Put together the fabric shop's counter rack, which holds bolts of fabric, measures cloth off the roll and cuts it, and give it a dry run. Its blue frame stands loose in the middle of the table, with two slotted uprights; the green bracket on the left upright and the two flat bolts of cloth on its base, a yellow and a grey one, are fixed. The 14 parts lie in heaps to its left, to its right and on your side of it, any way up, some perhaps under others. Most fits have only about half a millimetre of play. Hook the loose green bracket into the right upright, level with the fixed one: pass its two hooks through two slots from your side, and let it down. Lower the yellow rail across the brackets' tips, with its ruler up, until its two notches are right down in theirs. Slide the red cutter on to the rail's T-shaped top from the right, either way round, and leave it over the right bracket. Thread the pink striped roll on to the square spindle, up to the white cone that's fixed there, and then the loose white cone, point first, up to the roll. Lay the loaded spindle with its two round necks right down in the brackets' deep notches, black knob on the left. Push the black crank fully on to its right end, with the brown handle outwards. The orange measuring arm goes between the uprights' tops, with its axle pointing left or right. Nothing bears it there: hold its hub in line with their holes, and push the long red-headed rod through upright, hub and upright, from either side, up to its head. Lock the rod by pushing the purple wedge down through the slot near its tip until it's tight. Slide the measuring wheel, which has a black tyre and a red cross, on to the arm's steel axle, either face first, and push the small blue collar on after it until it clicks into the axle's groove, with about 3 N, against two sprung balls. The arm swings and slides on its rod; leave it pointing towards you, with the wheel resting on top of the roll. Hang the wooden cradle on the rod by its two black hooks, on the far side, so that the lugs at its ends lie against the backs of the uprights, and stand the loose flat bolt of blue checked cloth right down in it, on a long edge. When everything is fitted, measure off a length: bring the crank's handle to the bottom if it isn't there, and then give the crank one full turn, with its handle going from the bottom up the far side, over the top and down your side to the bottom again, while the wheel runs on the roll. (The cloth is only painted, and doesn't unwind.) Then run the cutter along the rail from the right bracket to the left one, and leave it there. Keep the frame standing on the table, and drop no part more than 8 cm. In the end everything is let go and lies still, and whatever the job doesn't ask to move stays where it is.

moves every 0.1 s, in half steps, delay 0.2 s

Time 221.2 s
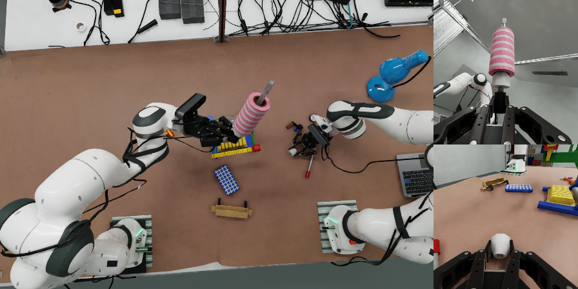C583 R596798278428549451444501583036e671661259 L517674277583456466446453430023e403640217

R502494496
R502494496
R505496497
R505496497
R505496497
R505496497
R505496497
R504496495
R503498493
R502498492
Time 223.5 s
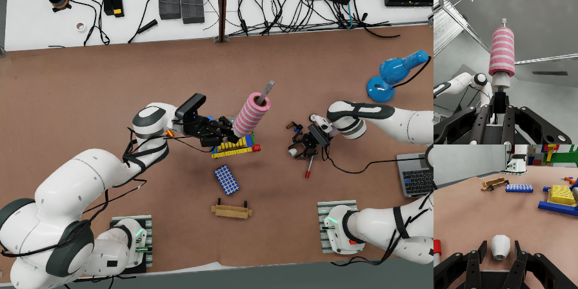C583 R596798278428549451444502583056e671661258 L517674277583456466446453430023e403640217

R498500501
R498500501
R498500501
R498500501
R511492509
R524484517
R545468530
R561454543499498498500
R551450533496486473500
R532452519494476448500e448448463
R503458501500470425500e410434450
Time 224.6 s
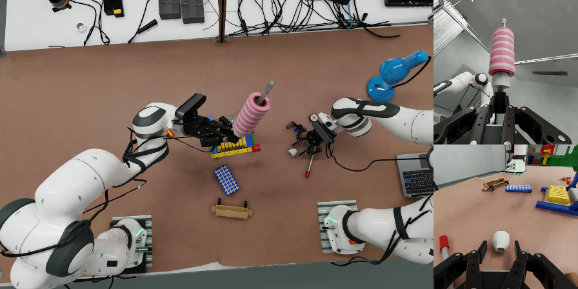C583 R601794282429550450444503583056e670658256 L517674277583456466446453430023e403640217

R477460487505468412500
R462462480519470407500
R464466479532472408500
R472470480548478414500
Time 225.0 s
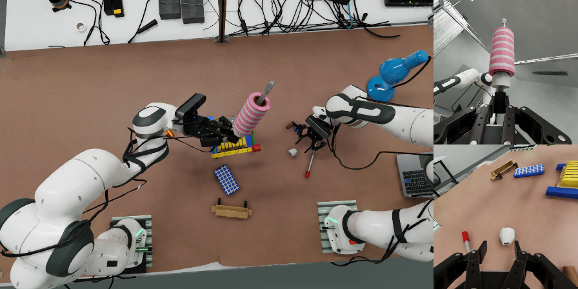C583 R603789282458569441438526574056e660650250 L517674277583456466446453430023e403640217

R483472478558482422500
R487472477571488434500
R486468476581490445500
R484468477584492464500
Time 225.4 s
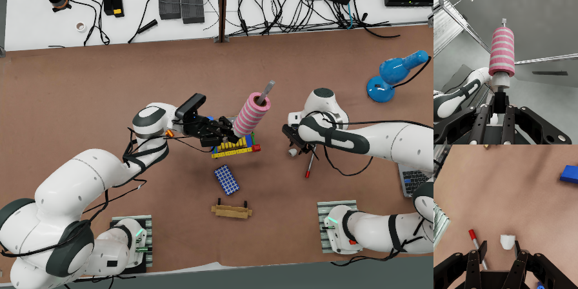C583 R596783280502590457445537575056e644641236 L517674277583456466446453430023e403640217

R486466476583492480500
R496482483568492492500
R508498490552492498500
R514518500530494501500
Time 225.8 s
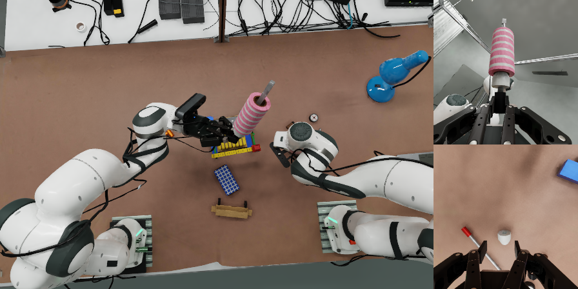C583 R590779277522598497447515584056e638634218 L517674277583456466446453430023e403640217

R515534507514496503500
R508532509
R502526511
R497520509
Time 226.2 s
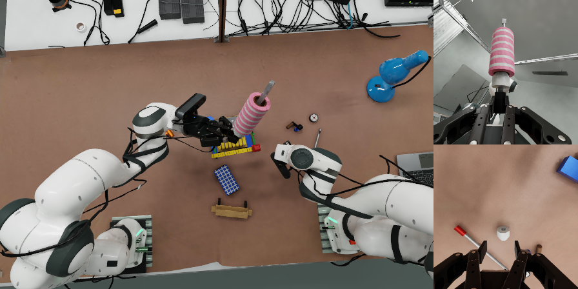C583 R592780275523596515445500584056e638632209 L517674277583456466446453430023e403640217

R493520507
R492518506
R492518506
R493518505
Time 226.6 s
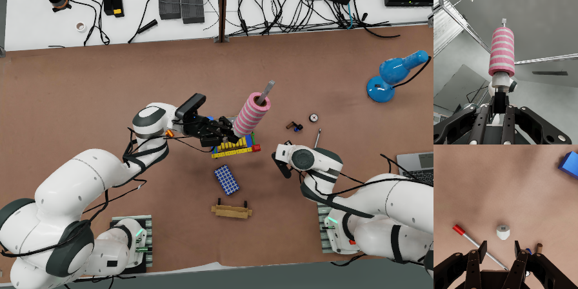C583 R593780276523596516445499584056e638632209 L517674277583456466446453430023e403640217

R495514503
R492506503
R492500503
R493494505
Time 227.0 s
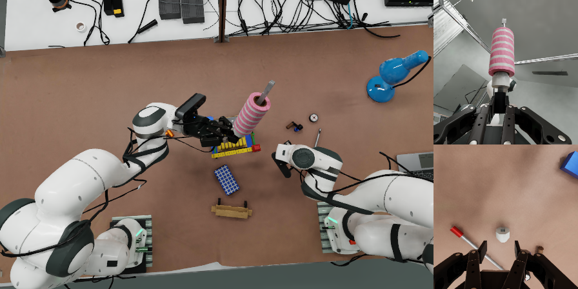C583 R593783276521597515445500583056e638633212 L517674277583456466446453430023e403640217

R497494502
R500494500
R503496498
R506496498
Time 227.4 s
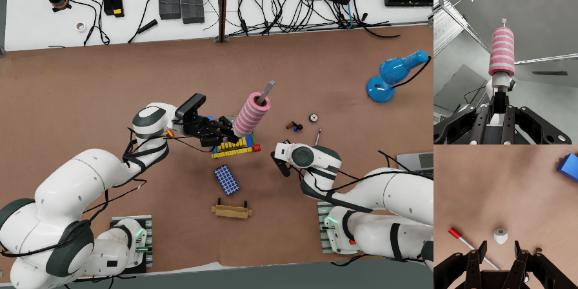C583 R592783277521597514445499583056e638633214 L517674277583456466446453430023e403640217

R506498498
R506498498
R506496498
R504496499
R503496501
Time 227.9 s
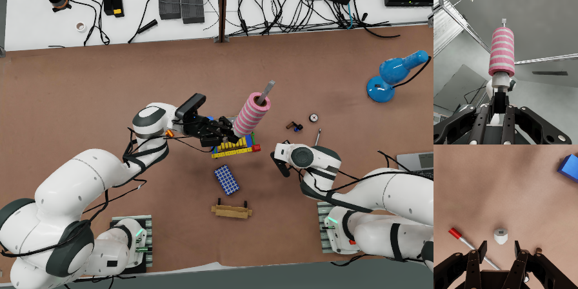C583 R592783276521597514445500583056e638633213 L517674277583456466446453430023e403640217

R503496501
R503496501
R507514503
R512530504502498499500
R518552505
R517572500
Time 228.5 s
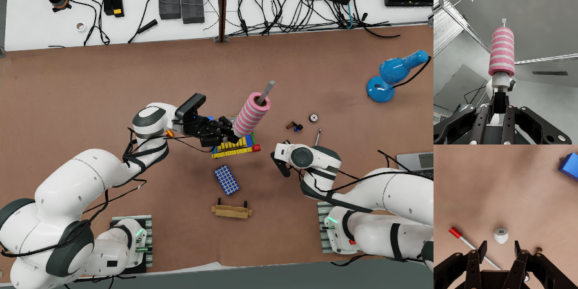C583 R593783277522596515445499583056e638633214 L517674277583456466446453430023e403640217

R511580498493500505500
R504580495491500508500
R498568497491500508500
R493556500493500507500
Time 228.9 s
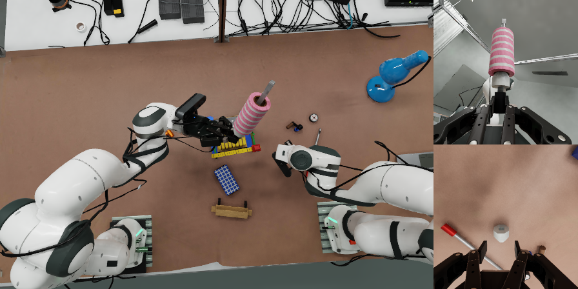C583 R597789278524595519444498583056e638635220 L517674277583456466446453430023e403640217

R488546501495500506500
R488538501495500506500
R486532497495500506500
R488526496495500506500
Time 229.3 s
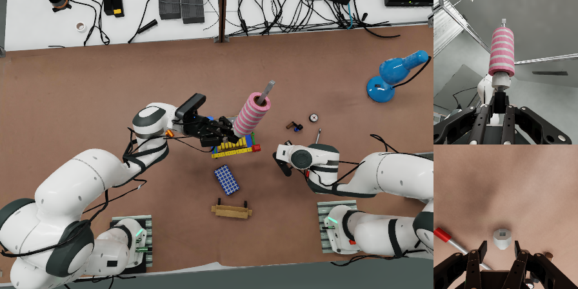C583 R598794279524596518444499583056e638637227 L517674277583456466446453430023e403640217

R487522495496500505500
R487520495496500505500
R487520495496500505500
R488520493495500503500
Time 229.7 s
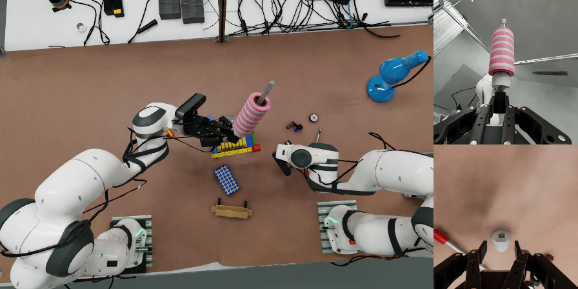C583 R598796279523596517444499583056e638638229 L517674277583456466446453430023e403640217

R488518493495500503500
R491514494
R493508497
hold
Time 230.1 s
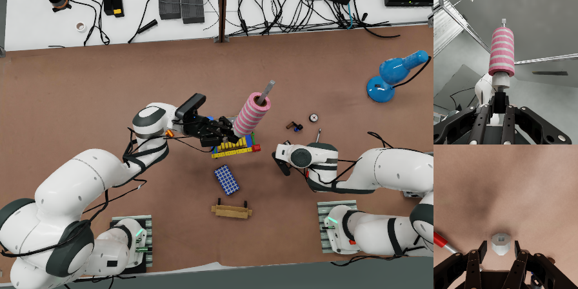C583 R597798279522596516444499583056e638639231 L517674277583456466446453430023e403640217

hold
R501494502
R503494501
R503494501
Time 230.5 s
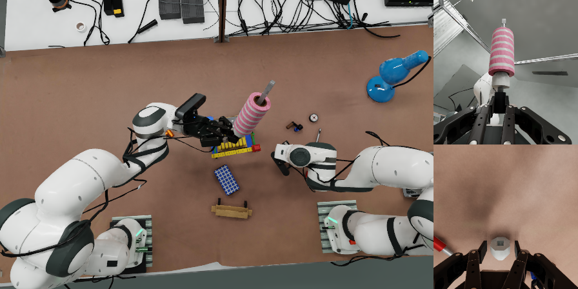C583 R596799278521597515444500583056e638640233 L517674277583456466446453430023e403640217

R503494501
R503494501
R503494501
R503494501
R503494501
R503494501502500499460
R503496501502500499460
R504496499500500500460
R503498498500500500460
R503498498500500500464
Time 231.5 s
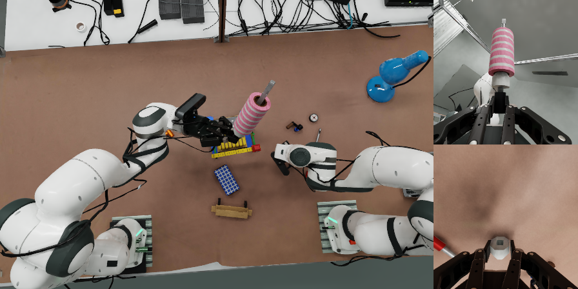C583 R596798279521597515444499583038e638640232 L517674277583456466446453430023e403640217

R504500495500500500464
R504500495500500500464
R504500495
R502500496
hold
